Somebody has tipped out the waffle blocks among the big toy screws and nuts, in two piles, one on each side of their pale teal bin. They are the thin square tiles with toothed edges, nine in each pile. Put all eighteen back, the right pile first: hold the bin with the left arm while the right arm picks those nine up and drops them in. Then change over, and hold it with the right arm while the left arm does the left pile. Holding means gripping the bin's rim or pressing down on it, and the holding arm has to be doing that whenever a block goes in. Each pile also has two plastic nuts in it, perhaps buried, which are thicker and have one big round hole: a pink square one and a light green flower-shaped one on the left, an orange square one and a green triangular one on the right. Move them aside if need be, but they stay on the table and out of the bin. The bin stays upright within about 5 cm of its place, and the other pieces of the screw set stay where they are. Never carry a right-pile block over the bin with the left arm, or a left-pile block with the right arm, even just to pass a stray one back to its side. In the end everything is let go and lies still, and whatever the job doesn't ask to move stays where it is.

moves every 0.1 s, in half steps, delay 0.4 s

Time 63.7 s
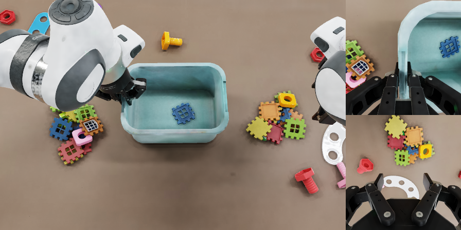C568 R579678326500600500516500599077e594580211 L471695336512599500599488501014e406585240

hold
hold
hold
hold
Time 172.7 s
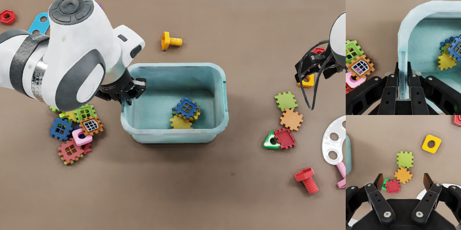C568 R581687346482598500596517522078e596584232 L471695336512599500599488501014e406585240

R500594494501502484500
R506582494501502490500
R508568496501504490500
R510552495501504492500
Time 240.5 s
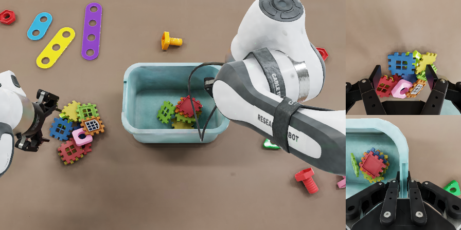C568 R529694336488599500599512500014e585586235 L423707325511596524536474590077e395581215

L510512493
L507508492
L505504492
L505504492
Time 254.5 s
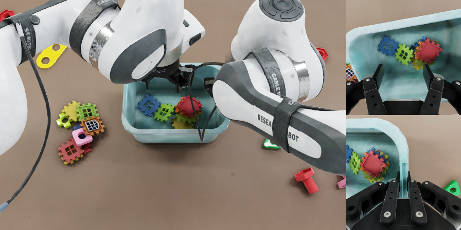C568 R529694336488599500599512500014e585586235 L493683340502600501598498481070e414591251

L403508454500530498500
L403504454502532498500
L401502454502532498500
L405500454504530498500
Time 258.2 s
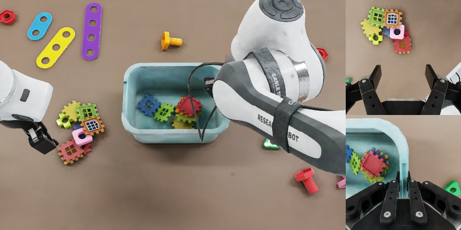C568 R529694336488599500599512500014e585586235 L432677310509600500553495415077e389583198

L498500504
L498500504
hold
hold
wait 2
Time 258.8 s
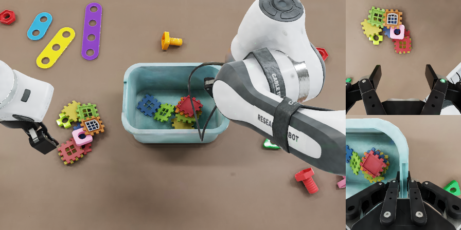C568 R529694336488599500599512500014e585586235 L432677310509600500553496415077e389583198

L504528502500500504500
L508554501500500506500
L512578501501498508500
L516596503503498510500
L516604505503498510500
L516604505505498510500
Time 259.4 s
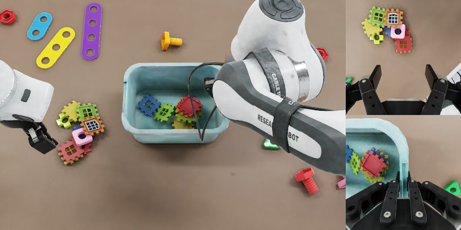C568 R529694336488599500599512500014e585586235 L431677310508600500552496415077e389583199

L514602505505498510500
L510596505504498508500
L508572503502496506500
L504564504
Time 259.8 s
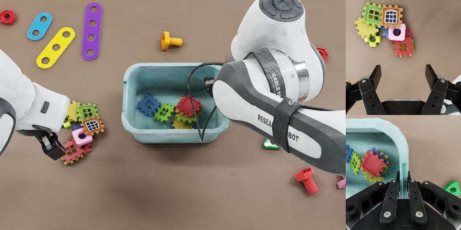C568 R529694336488599500599512500014e585586235 L433689310503600501552499415077e392582203

L502556506
L500554506
L500550504
L500546502
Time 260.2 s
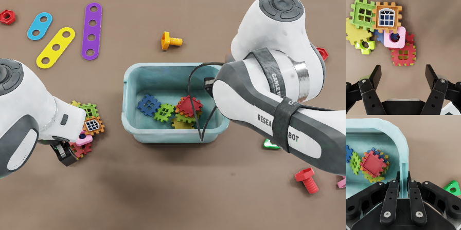C568 R529694336488599500599512500014e585586235 L434701310498600501552502415077e394581210

L500540502
L502536502
L502532502
L500530502
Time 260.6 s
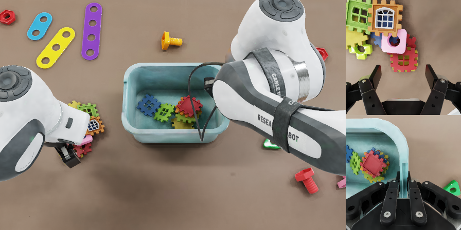C568 R529694336488599500599512500014e585586235 L434707310498600501552502415077e396581215

L500530502
L500528502
L500524502
L500518502
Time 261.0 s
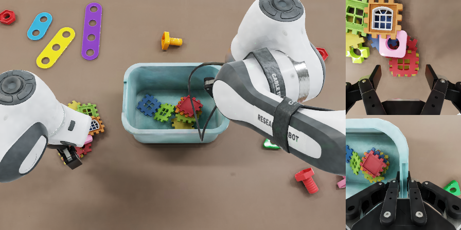C568 R529694336488599500599512500014e585586235 L434710310498600501552502415077e397581218

L500514502
L500512502
L500512500
L500510498
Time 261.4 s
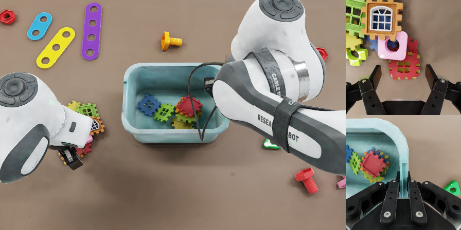C568 R529694336488599500599512500014e585586235 L434712310498600501552502415077e397581219

L500506500
hold
hold
hold
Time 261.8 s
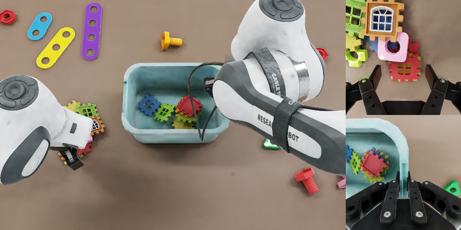C568 R529694336488599500599512500014e585586235 L434714311498600502553503415077e397581220

hold
L502498500502502500481
L502498502502502500481
L500498500500502500460
L500500498500500500475
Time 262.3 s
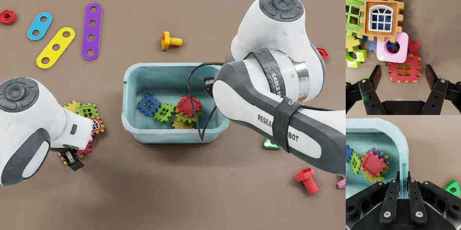C568 R529694336488599500599512500014e585586235 L434715311498600502553503416077e398581220

L500500498500500500479
L500500498500500500485
L493490490500500500485
L489480483500500500485
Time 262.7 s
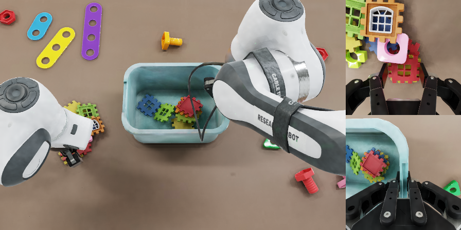C568 R529694336488599500599512500014e585586235 L434714311498600503553503415053e398581220

L485442479
L478406473500500496490
L481372479499500492490
L485352487499502488490
L498346492497502484490
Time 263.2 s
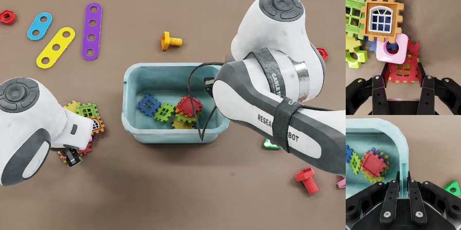C568 R529694336488599500599512500014e585586235 L434714311498600503553503415050e397581219

L508350494495502480490
L516358495493504478490
L520362497493504478490
L522402495493504480490
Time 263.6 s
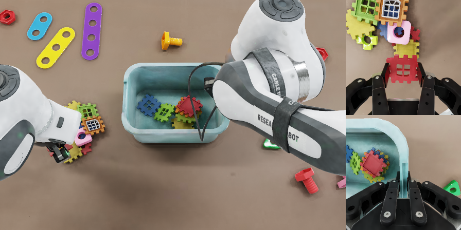C568 R529694336488599500599512500014e585586235 L430700310497600503554504416050e394582208

L523440491495506484490
L525472484493506486490
L525488480493506486490
L525490480493506486490
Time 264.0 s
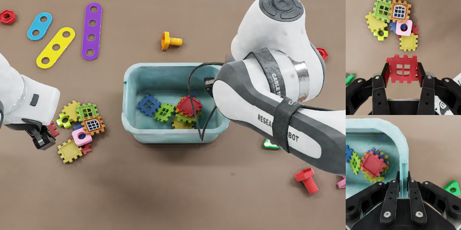C568 R529694336488599500599512500014e585586235 L429680312502600503555501416050e390583200

L525490482493506486490
L519488485495504490490
L513490491498502494490
L508490494
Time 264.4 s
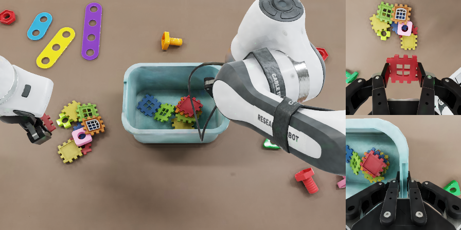C568 R529694336488599500599512500014e585586235 L429676312504600502555500416050e390583199

L502494496
hold
hold
hold
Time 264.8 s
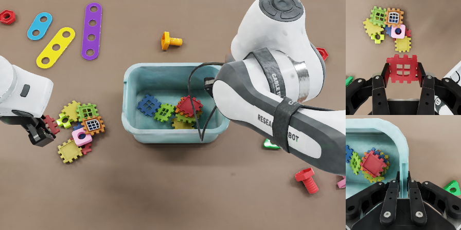C568 R529694336488599500599512500014e585586235 L431675311508600500553495415050e389583199

hold
hold
hold
hold
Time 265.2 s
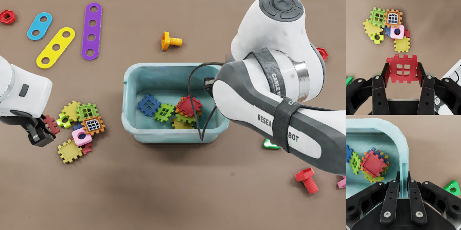C568 R529694336488599500599512500014e585586235 L432674310509600500553495415050e389583199

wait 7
L525502514
L552504525500498502490
L578506535500496504490
L597510546500494504490
L608514553498492504490
L608516559496492504490
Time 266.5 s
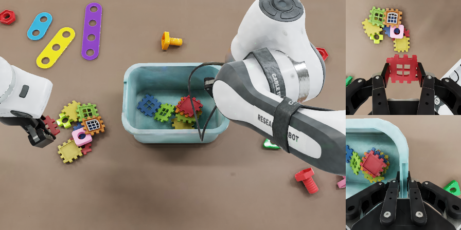C568 R529694336488599500599512500014e585586235 L432674310508600500553495415050e389583199

L606518561496492504490
L606516563496492504490
L604516562496494504490
L604516562496494506490
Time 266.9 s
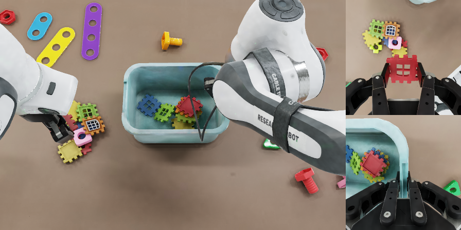C568 R529694336488599500599512500014e585586235 L443674313507600502554498416050e392582204

L602516562499494508490
L598518564499494510490
L596518564499494510490
L596520562499494510490
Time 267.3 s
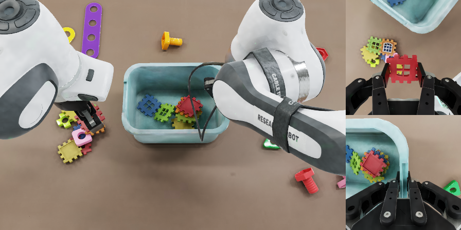C568 R529694336488599500599512500014e585586235 L457675318506600501557497418050e397581215

L594522562499494510490
L594522560499494512490
L590534558499494512490
L588544557499494512490
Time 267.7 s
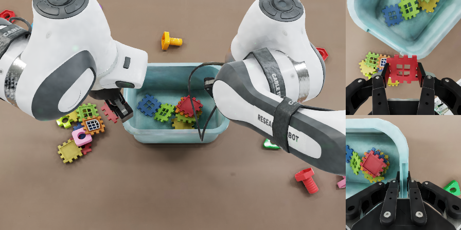C568 R529694336488599500599512500014e585586235 L470676324506600500559497419050e402582226

L571568550499496510490
L555586543499496508490
L534602536498496506490
L522608531502498506490
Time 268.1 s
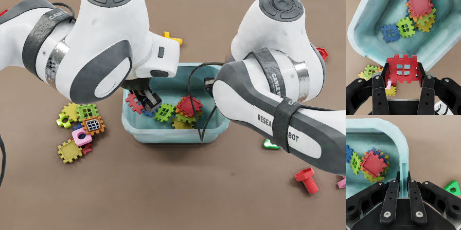C568 R529694336488599500599512500014e585586235 L483678330504600501561498420050e407585237

L514588525502498506490
L509570519504498506490
L507544516504498506520
L505528514504498506520
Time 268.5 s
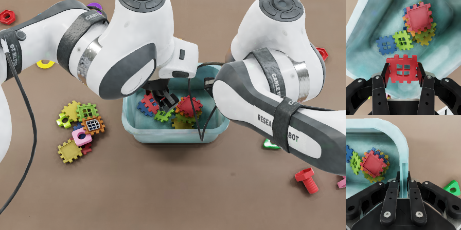C568 R529694336488599500599512500014e585586235 L490688333502600499561498421050e412588246

L503490514504498506520
L503458514506498506510
L497430510504500506500
L488412503504500506500
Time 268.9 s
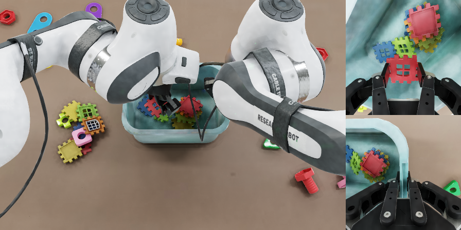C568 R529694336488599500599512500014e585586235 L491696334502600498562497421055e414591250

L467418492502500504507
L449430483502502502507
L426458475500502500507
L410482466498504498500
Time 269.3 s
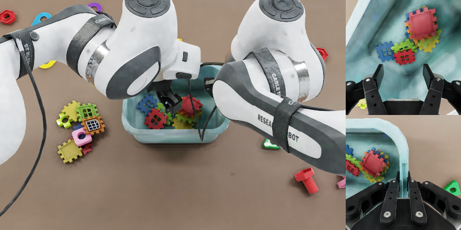C568 R529694336488599500599512500014e585586235 L491690335502600499562498421070e413590249

L401500460
L399506456498504498500
L403508456
L405506456500504494500
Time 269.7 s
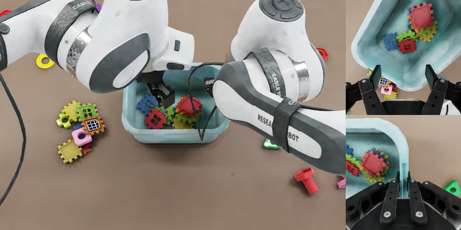C568 R529694336488599500599512500014e585586235 L486678333502600501561500421077e410586242

L407506458502504494500
L405504460502504494500
L407504460504504494500
L409504460504504494500
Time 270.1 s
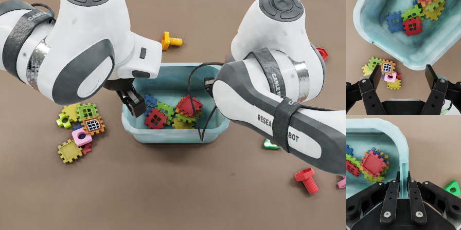C568 R529694336488599500599512500014e585586235 L471677328502600499560498420077e404583231

L409502460504502494500
L409502460502502494500
L416500463504502496500
L426500469502504496500
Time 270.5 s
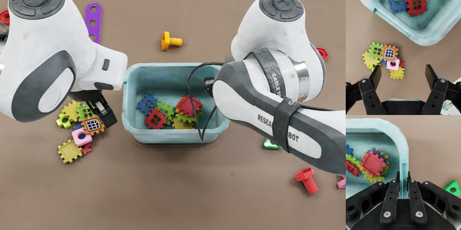C568 R529694336488599500599512500014e585586235 L457677322504600499558497419077e398581220

L438500472
L461502480
L469502484
L473502486500502498500
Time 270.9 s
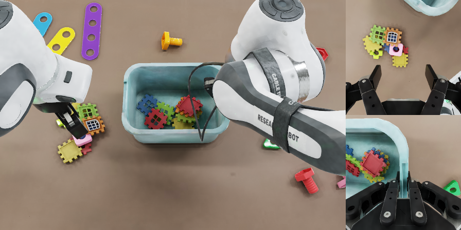C568 R529694336488599500599512500014e585586235 L444677316506600499557496418077e393581210

L473502488
L473500488
L475498490
L475498490
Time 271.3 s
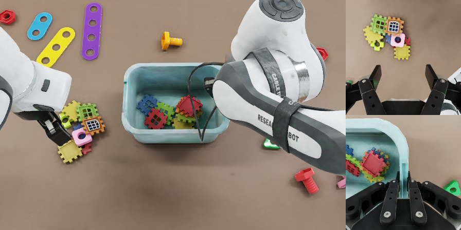C568 R529694336488599500599512500014e585586235 L437677313507600500556496417077e391582204

L477498489500502498500
L475498488
L481498491
L488498493
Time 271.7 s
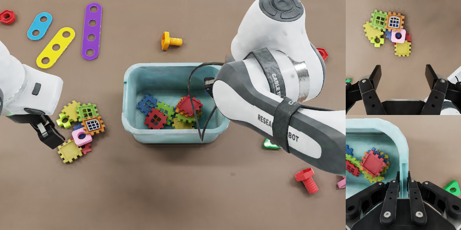C568 R529694336488599500599512500014e585586235 L434677312507600500556496417077e390583202

L492498495
L494498496
L494498496
L496498498
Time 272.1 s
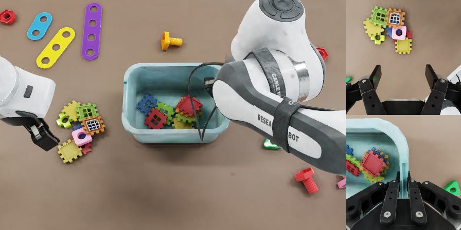C568 R529694336488599500599512500014e585586235 L432677311508600500555496417077e389583200

hold
hold
hold
hold
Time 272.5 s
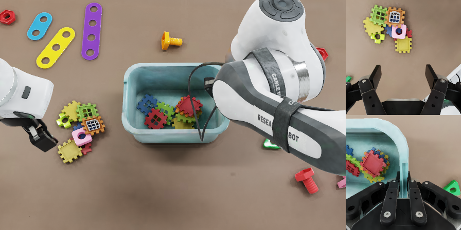C568 R529694336488599500599512500014e585586235 L431677311508600500555496417077e389583199

hold
L504528500500500502500
L508554499500500504500
L510580503501500508500
L513596509502498508500
L513604515501498510500
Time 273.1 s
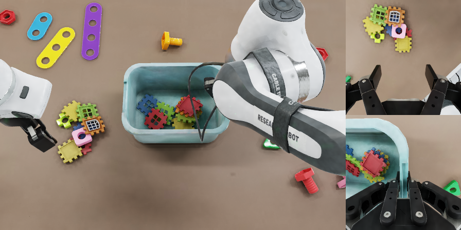C568 R529694336488599500599512500014e585586235 L431677311508600500555495417077e389583199

L513606517501496510500
L511606519501496512500
L509602521501496512500
L505578520501498512500
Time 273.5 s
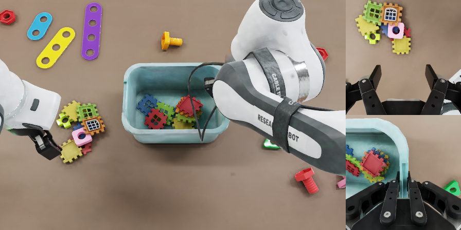C568 R529694336488599500599512500014e585586235 L432686309506600500554497416077e390583201

L501568520501498510500
L499560520503498510500
L497556520504498508500
L497554518504500508500
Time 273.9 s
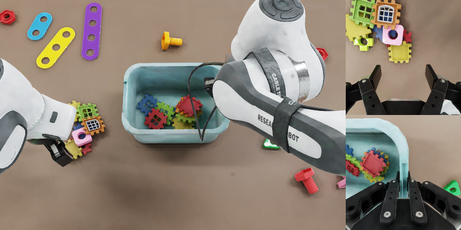C568 R529694336488599500599512500014e585586235 L434699308504600499555497416077e393582208

L497542516502500508500
L497538516502500508500
L499534518502500508500
L499534518504500508500
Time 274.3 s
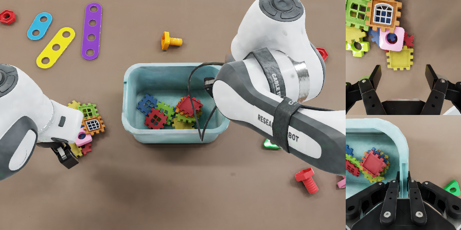C568 R529694336488599500599512500014e585586235 L434706309503600499555497417077e395581213

L499534516504500508500
L499536516502500508500
L499536514502500508500
L499532516502500506500
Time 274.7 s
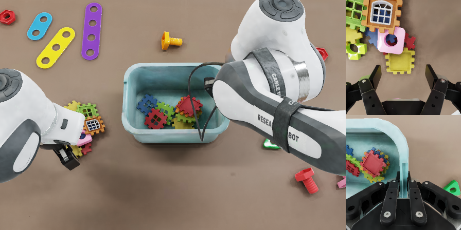C568 R529694336488599500599512500014e585586235 L434710309503600499555497417077e396581216

L499528516504500506500
L499522516504500506500
L499518514502500506500
L499516514502500506500
